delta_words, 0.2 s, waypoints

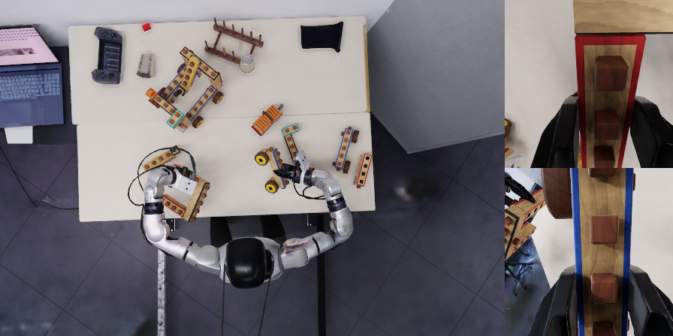R 96 1368 59, -91 35 24, 42 68 60, 31. L -230 1364 29, 44 90 0, -41 20 -89, 31. Camera 1505, 0 100 5, 100 0 0

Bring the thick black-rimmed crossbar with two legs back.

R right 0 tipaway 0 close 31 L right 29 down 8 away 1 tipaway 2 cw 15 tipleft 13 close 31
